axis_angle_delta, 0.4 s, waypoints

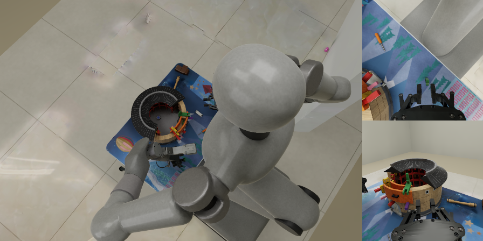R 234 -171 148, 76 65 -8, 65 -76 0, 19. L 171 95 84, -34 -37 -87, -74 67 0, 18. Camera 14 285 1431, 19 -23 -95, -78 -63 0

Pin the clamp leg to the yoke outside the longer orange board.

right position: 0.0 0.0 0.0; rotation: 0.42 -0.11 -0.90 0.1
left position: -1.4 -1.1 -2.9; rotation: -0.34 0.62 0.71 0.8; gripper: 1.7
